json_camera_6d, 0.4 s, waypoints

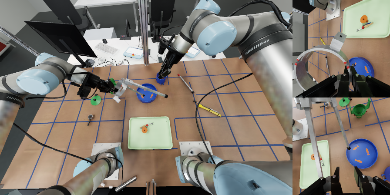R 87 -139 514, -38 51 77, 10 -81 58, 33. L -189 -41 523, 73 35 58, -68 37 64, 7. Camera 813, -5 -41 -91
{"right": {"position": [0.087, -0.139, 0.514], "rotation": [-0.919, -0.298, -0.258, 0.098, -0.806, 0.584], "gripper": 0.033}, "left": {"position": [-0.189, -0.041, 0.523], "rotation": [-0.009, 0.863, -0.506, -0.678, 0.366, 0.637], "gripper": 0.007}}

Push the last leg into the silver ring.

{"right": {"position": [0.217, -0.191, 0.636], "rotation": [-0.915, -0.383, -0.130, 0.243, -0.777, 0.581], "gripper": 0.032}, "left": {"position": [-0.182, -0.013, 0.502], "rotation": [0.409, 0.510, -0.757, -0.537, 0.805, 0.253], "gripper": 0.000}}
